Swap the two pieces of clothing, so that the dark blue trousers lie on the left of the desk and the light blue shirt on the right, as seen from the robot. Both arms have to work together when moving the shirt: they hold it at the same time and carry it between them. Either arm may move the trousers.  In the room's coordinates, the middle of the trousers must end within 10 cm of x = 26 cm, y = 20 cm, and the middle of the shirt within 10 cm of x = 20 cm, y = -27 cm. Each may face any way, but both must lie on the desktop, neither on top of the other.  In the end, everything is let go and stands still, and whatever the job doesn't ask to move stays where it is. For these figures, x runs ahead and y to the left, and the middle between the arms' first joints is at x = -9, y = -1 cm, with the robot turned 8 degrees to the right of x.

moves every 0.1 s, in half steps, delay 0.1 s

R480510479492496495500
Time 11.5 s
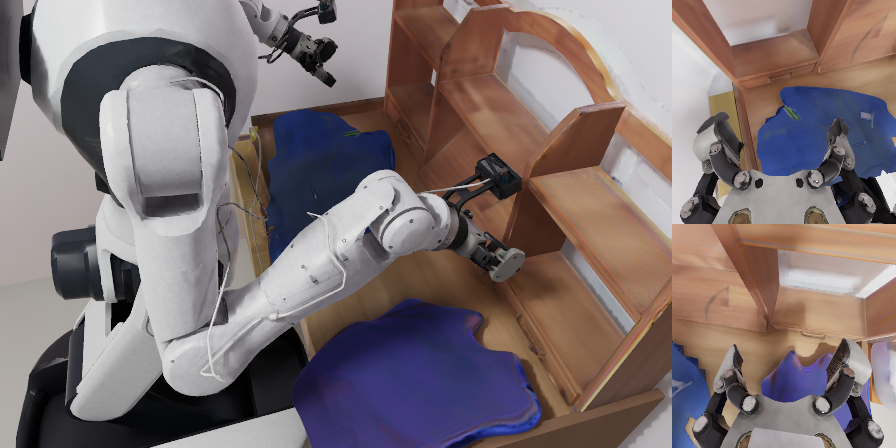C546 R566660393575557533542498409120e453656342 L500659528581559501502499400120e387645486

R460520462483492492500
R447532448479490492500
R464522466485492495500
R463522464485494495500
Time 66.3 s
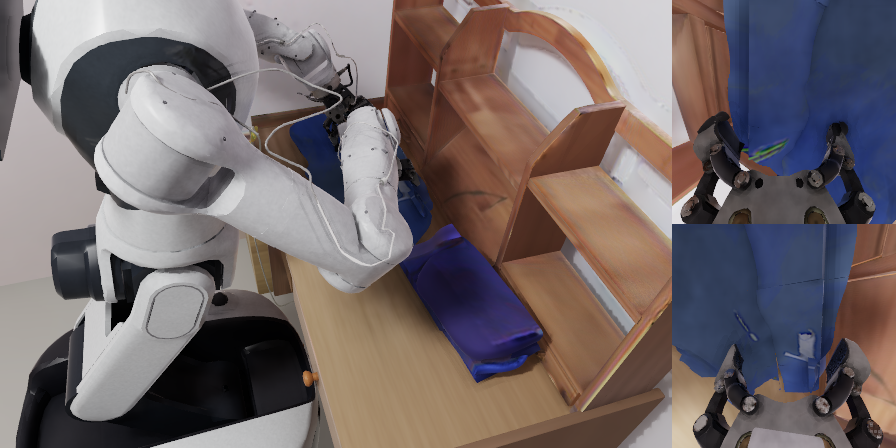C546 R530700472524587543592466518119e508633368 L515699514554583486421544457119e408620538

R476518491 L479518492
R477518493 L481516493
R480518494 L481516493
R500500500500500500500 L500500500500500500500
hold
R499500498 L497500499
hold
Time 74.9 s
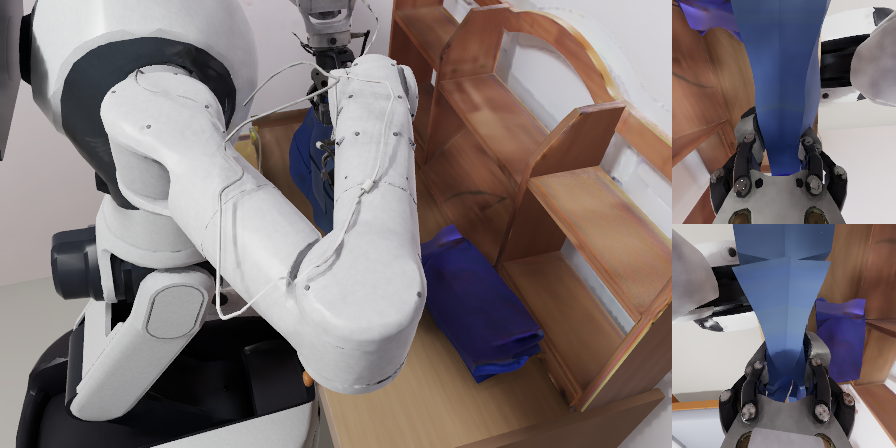C546 R508650407496594533598498518039e503592309 L499651454507594467402501480036e453589541

R494502452 L497498443
R492504453500496504490 L494500445497502502490
R489508441500494507490 L488504432496500505490e549494462
R484510430499494510490 L486506421497500507490e559494451
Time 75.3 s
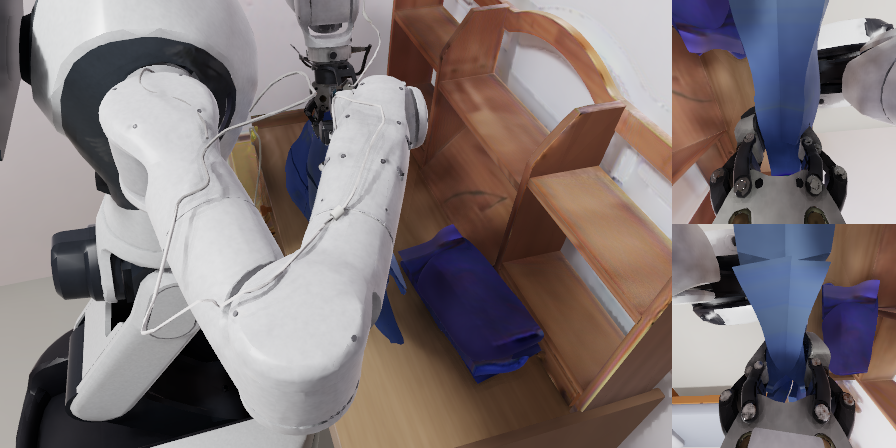C546 R508651396493594532598500521039e491590300 L498651442505594467402498480036e463590535

R486508452500498507490 L493502443
R486508452500496507490 L491504444498500504490
R483510442499494510490 L487506433496498505490
R481514432499494510490 L483508423497498507490
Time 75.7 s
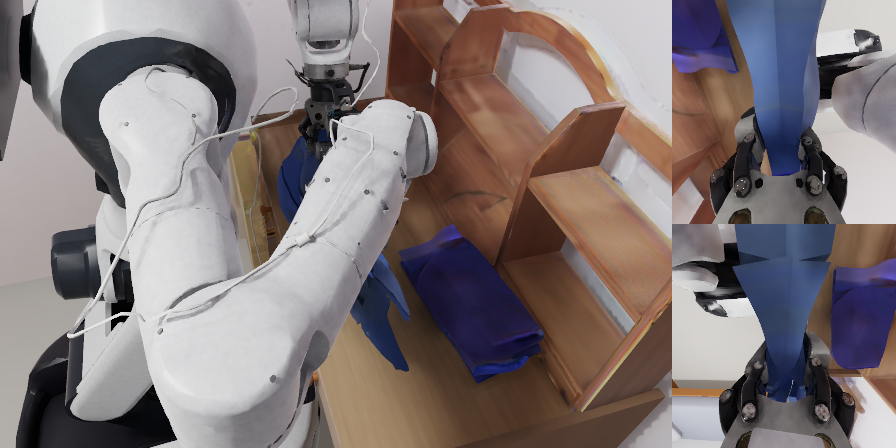C546 R507652384488594531597504524039e479590295 L495653430501594466402494479035e472590527

R484510458500496507490 L490504450e531492462
R482514459499496510490 L489508452496500505490e527494464
R477520448499492513490 L484514440497500507490
R477522448499492513490 L484516440497500507490
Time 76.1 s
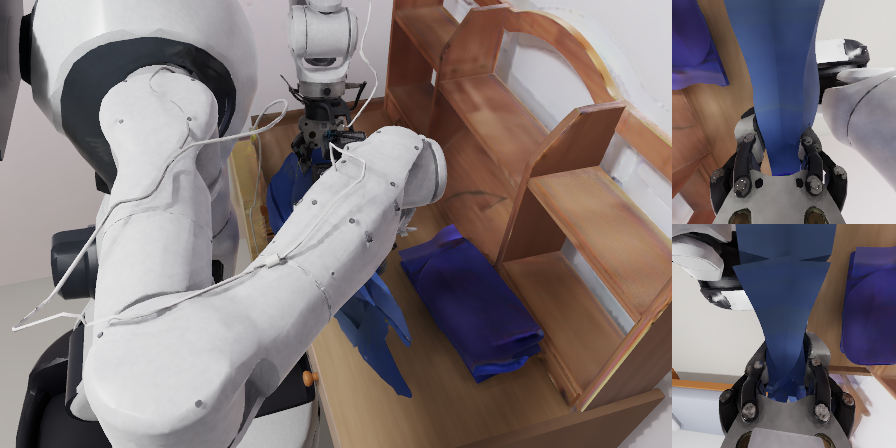C546 R505654373483594530596508528039e470589292 L492655419497594465403489478035e479591518

R483530461500494512490 L491526451496500505490
R489538467499494510490 L498534459496500505490
R510542486501498506490 L522538479498498501490
R534542505503500501490 L546538498500498496490
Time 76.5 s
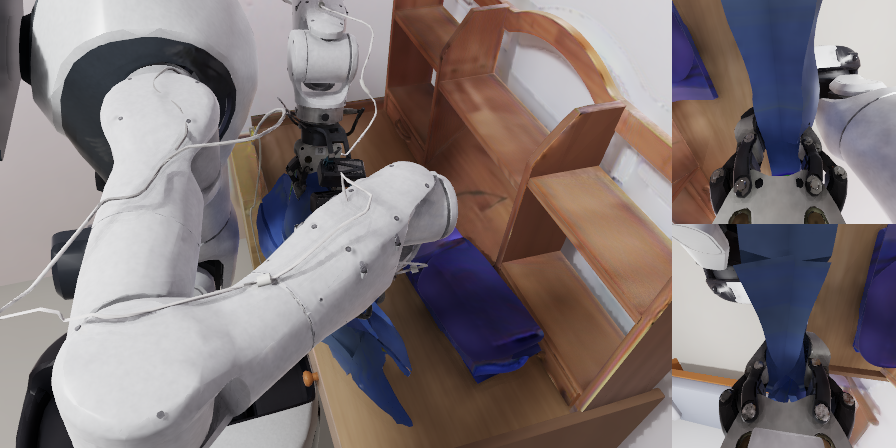C546 R504660365478594528594513531039e466589291 L490661411494593464404485478036e483595511

R548538517503502498490 L562534509501496490490
R553534521504502495490 L567530513501496490490
R541526517 L554520511500496493490
R539530518502502496490 L554526511501496490490
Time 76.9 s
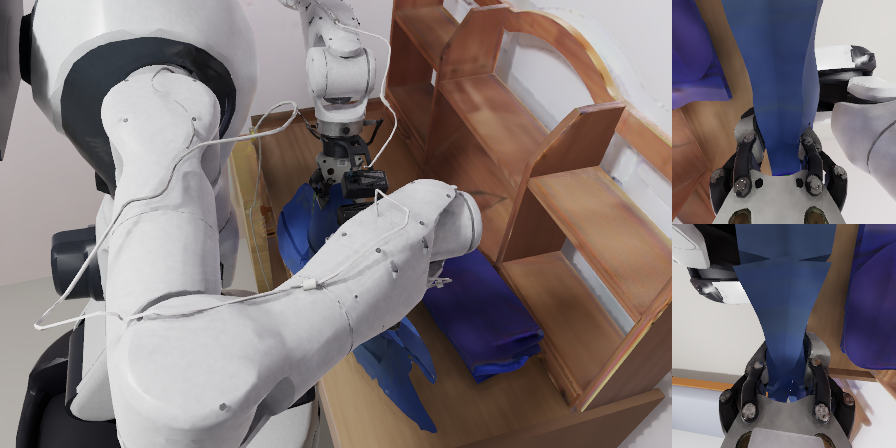C546 R515667368482594530595508531039e474590293 L501668413499594465404490476036e483597510

R547540518503504493490 L560536512501496490490
R533538515502502496490 L545534507500498493490e497524495
R532540513502504496490 L543536509502496492490e496528493
R537550514503504493490 L546546509501496490490
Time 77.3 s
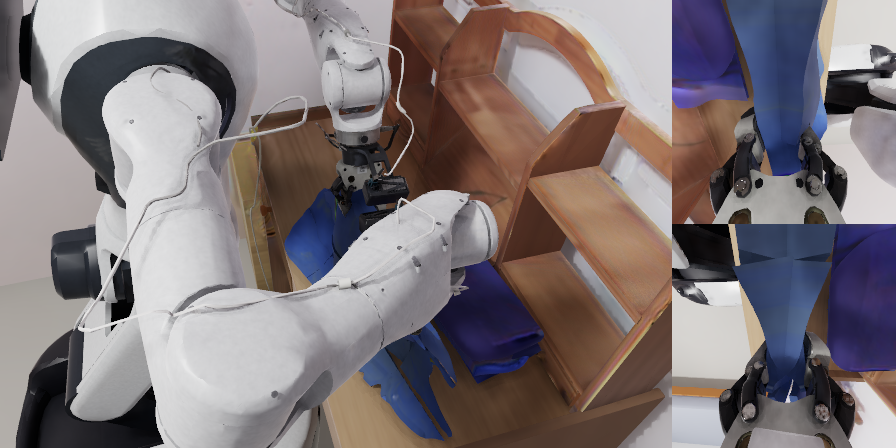C546 R525673371489594531596502529039e481592295 L511674416506594467404497473036e482599510

R526542512 L536536506500498493490
R520546509502504496490 L528540504500498493490
R525556510505504492490 L534550505501496490490
R516562507504504495490 L524556501500496493490
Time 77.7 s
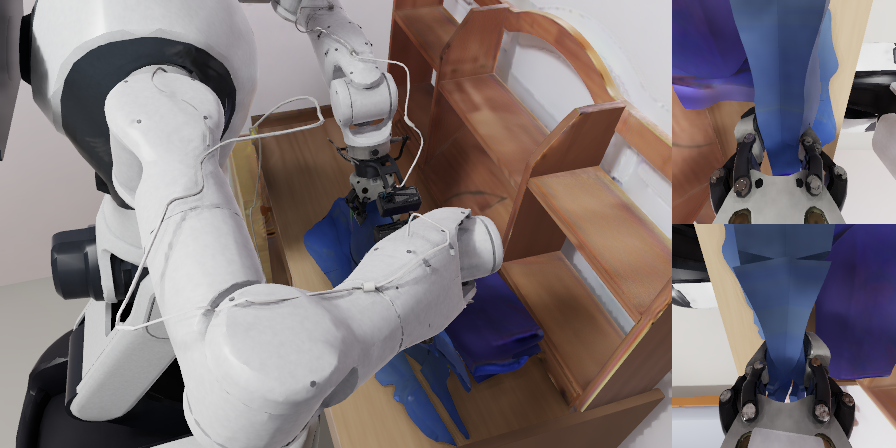C546 R533681373496594534596494526039e486593298 L520682418514594469404504471036e482603508

R495566503500502500490e514524510 L502562496501498497490
R477558500e506522506 L484556493
R480540503 L491538496500500500462e493528493
R488522503 L498518497499500498461e492520495
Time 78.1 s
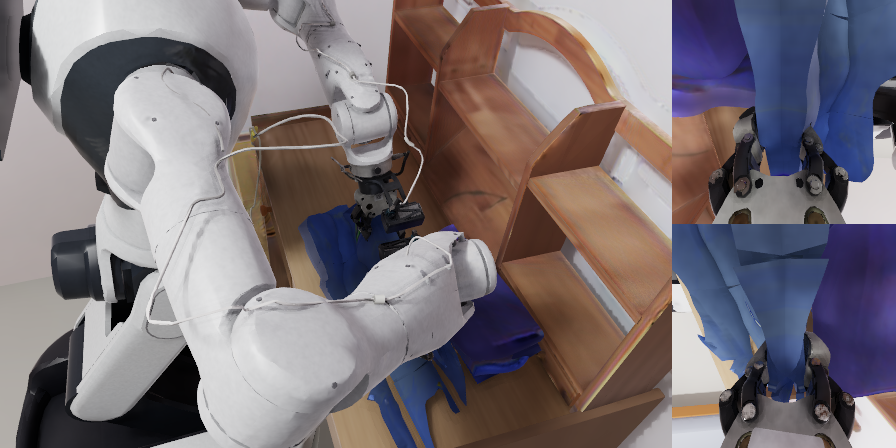C546 R536691373500594534597491525038e488597299 L522692419517594470405508470040e481607506

R489512502 L497508495500498500461
R492506503503500501527 L501502497500500500525
R492504503501500502527 L502500496499500498525
R491504501499500503523 L502498496499500498521
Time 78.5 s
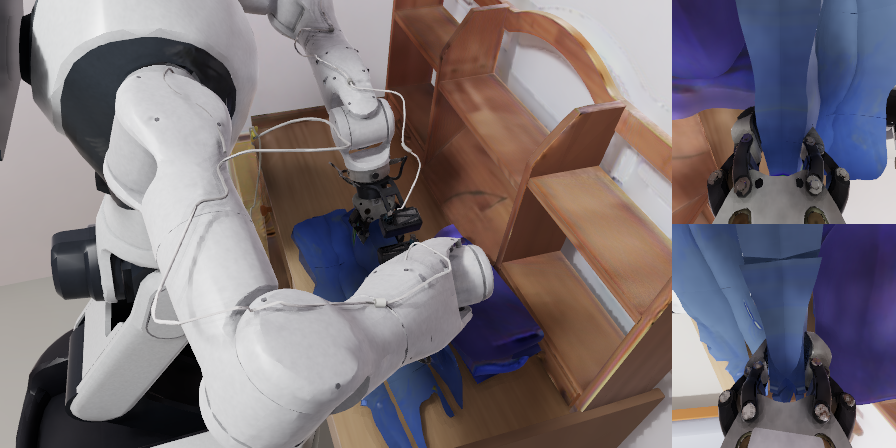C546 R535693374500594535597491525050e488597299 L521694419517594470405508470052e481609506

R494506494498500501505 L502500499500500500505
R496506493
R497504495
R498504497
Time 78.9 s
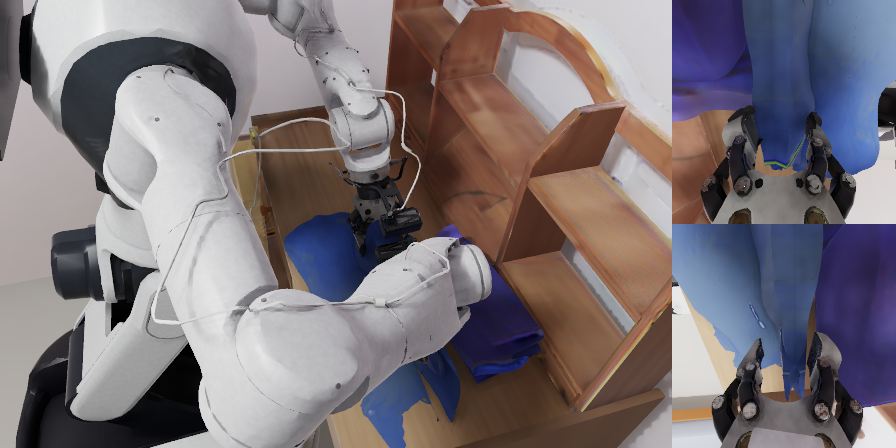C546 R534693374499594535596491525064e488597299 L521694418518594470405508470064e481609506

R501462497 L504458502
R504420500 L507418503
R515398505 L513398501
R516404507 L511406503
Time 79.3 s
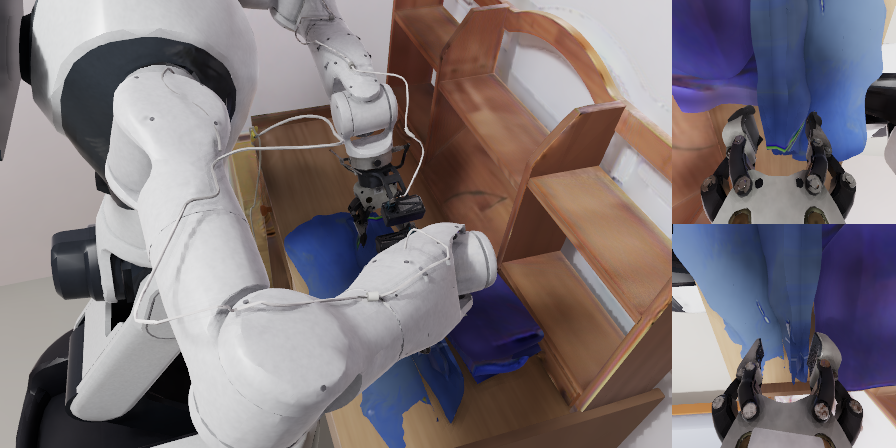C546 R534684374497594534597494525064e486595298 L521684418517594470405507470064e481605507

R512430504 L510432501e499486510
R511452503 L508454502e497498507
R506476501 L501480502
R504490502 L498494501
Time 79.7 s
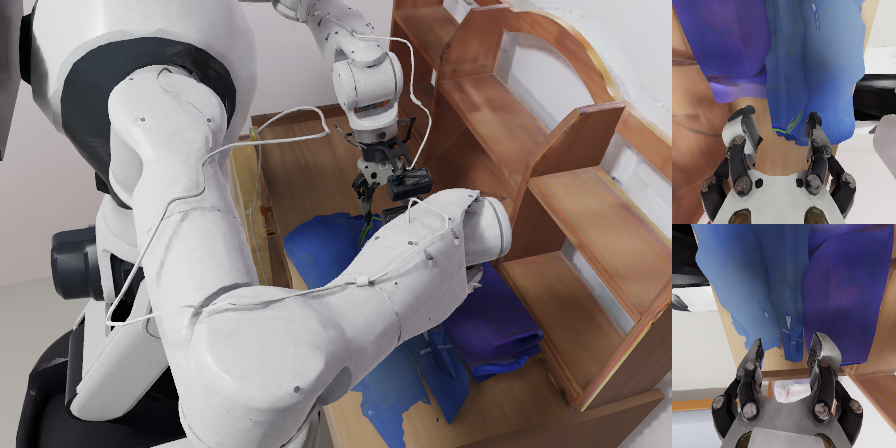C546 R535672374498594535597492525064e484593297 L523672418518594470405508470064e482602509

R501496502
hold
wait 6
R525506484500500500494 L495500529
R551512468502498499494 L488500557
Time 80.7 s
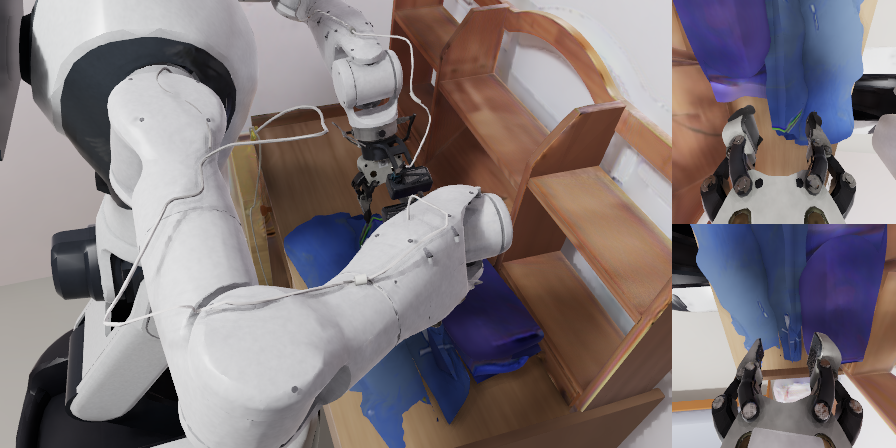C546 R536671374499594535596492525063e484593297 L522671419517594469405508470064e481601511

R566516459502500499495 L483500572
R543512471 L487500548
R541512472500500500493 L487502548500500500508
R551514468502498499493 L486502556499500498508e459506547
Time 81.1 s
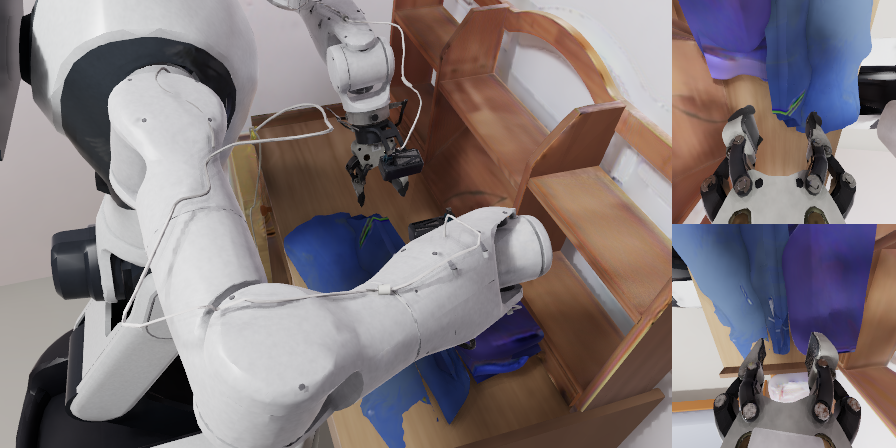C546 R546674368499593536596491526057e487593298 L520671431517594469405508469066e475600520

R565514457501500497495 L483502572499500498505e449506555
R552506466 L485500545
R550508464499500498493 L490500541500498496500
R553514464500498500493 L487502548499498491500
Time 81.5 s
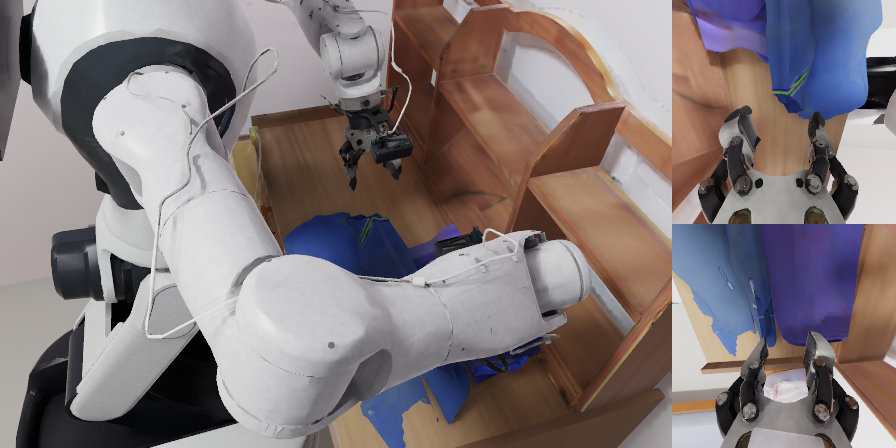C546 R556676362499592538596490526050e493588301 L517671442519593469405509469072e467600529

R565516453 L484506562499498491500
R542510469 L485506540
R537524472500500500495 L488506541498498489500
R543540471502498499495 L488506552498496478500
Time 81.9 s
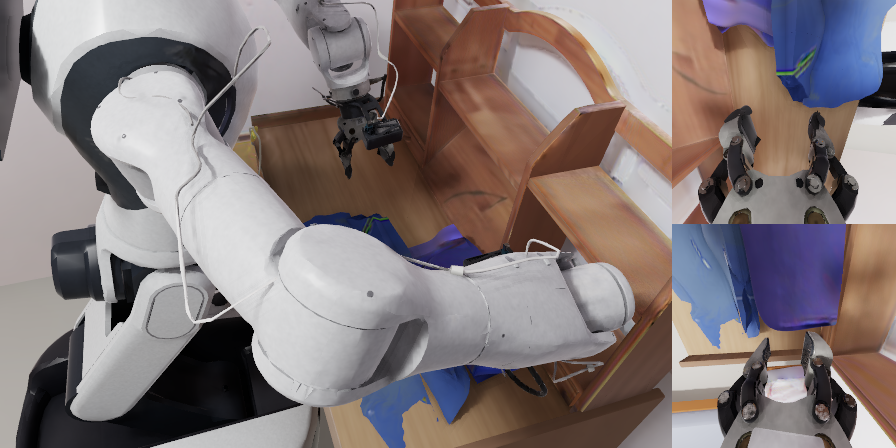C546 R566678356500592539596489527044e499585306 L516671451525592469406515468072e458599537

R536538471 L484510550499494484500e431510536
R517550482e537500536 L481510545497496483500e426510532
R509566492e539506539 L486508553496494474500
R501556487 L484510546496494482500
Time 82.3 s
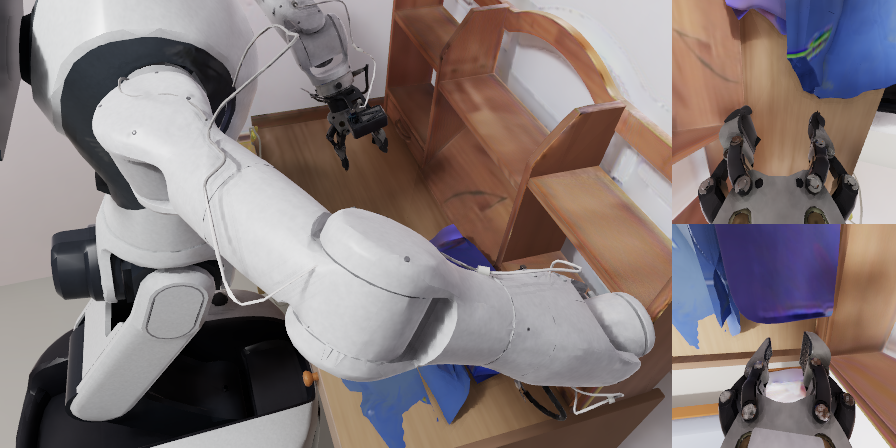C546 R572686352501592540595488527040e506586312 L515672462541586469411530465072e445599543

R496556500 L479512546496494482500
R492566510 L485510559496494472500
R484562524502500503500 L475518565504492472500
R481546531 L470520558507492474500
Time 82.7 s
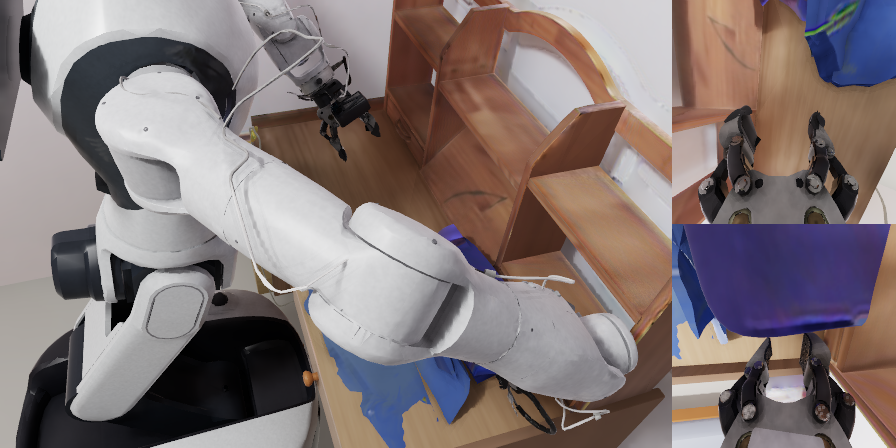C546 R572698353500592539596488527040e510590317 L513673473558575469420546461072e429597548

R480526543504500502500 L468518543511492476500
R477518550 L469520541517490478500
R478510551504502502500e508496509 L467520530520490478500
R477508550 L466522528521490480500
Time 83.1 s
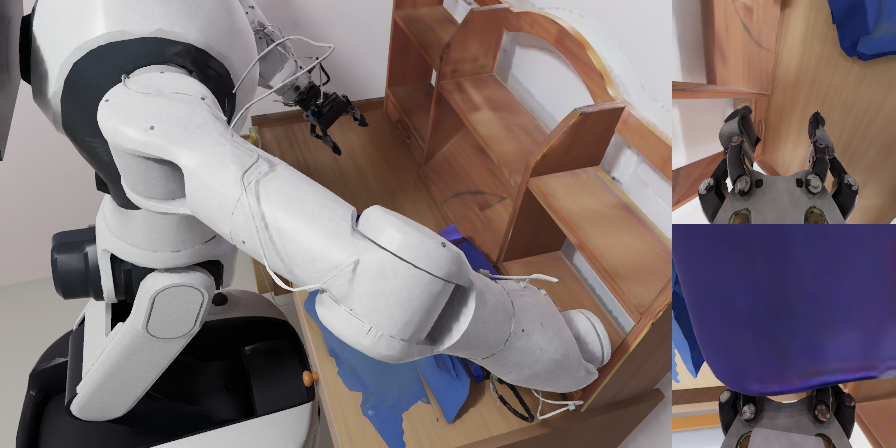C546 R569703362500591542596489525040e511592319 L509675483574564481434565462072e420596549

R478504544503500501500 L465522527522492482500
R477502547506500501500 L466522526523492481500
R478500551507502503500 L468522527523490481500
R477500554505502504500 L466524526522490482500e491538489
